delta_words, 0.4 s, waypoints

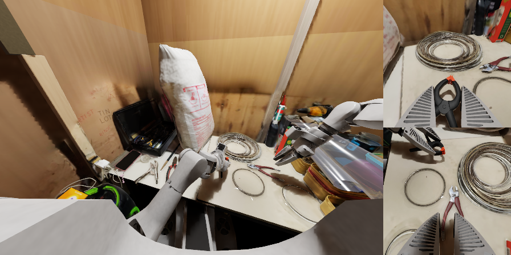R 483 462 426, -37 92 15, 37 0 93, 31. L 206 520 481, 47 63 62, 79 1 -61, 59. Base. Camera 587, 0 50 87, 100 0 0

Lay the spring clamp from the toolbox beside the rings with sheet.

R right 0 tipaway 0 open 1 L right 41 down 28 away 8 tipnear 2 tipleft 1 close 40 B500500500
